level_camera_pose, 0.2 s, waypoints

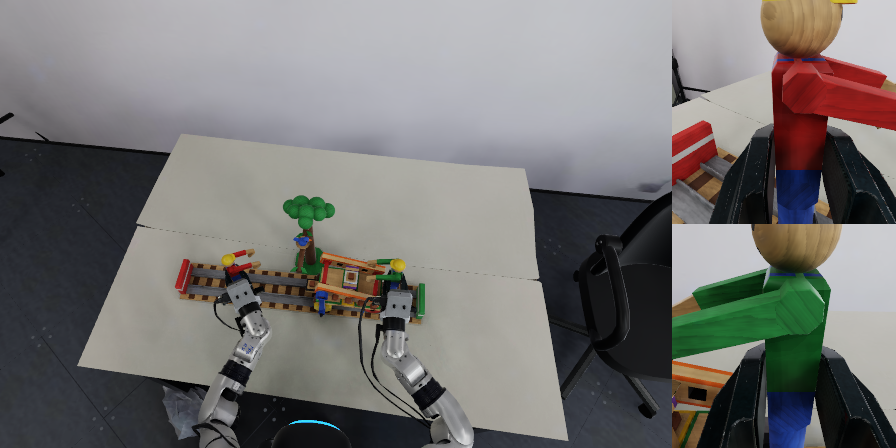R 149 892 368, 10 0 99, 99 -2 -10, 22. L -239 956 406, -46 -1 89, 89 0 46, 22. Camera 1073, 1 87 49, 100 -1 0
R537723342510500599599498490022 L440739352454499589589500546022

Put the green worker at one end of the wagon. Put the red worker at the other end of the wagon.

R537723342510500600599498490016 L440739352454499589589500546016
